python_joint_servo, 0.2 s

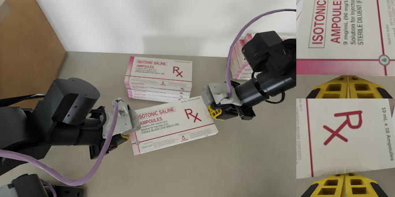R joints 15 93 70 -67 -35 -89, 251 -147 140, -14 55 -82, 97 24 -1, 0. L joints -44 61 43 -36 15 21, 172 86 149, 23 -58 -78, -93 -36 -1, 0. Camera 60 2 560, 47 7 -88, 8 -100 -4
right.servo_j([0.257, 1.629, 1.222, -1.164, -0.604, -1.554])
right.gripper.move(0.000)
left.servo_j([-0.761, 1.057, 0.744, -0.629, 0.268, 0.361])
left.gripper.move(0.000)

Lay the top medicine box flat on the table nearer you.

right.servo_j([0.288, 1.565, 1.118, -1.110, -0.664, -1.613])
left.servo_j([-0.911, 1.002, 0.674, -0.411, 0.115, 0.138])
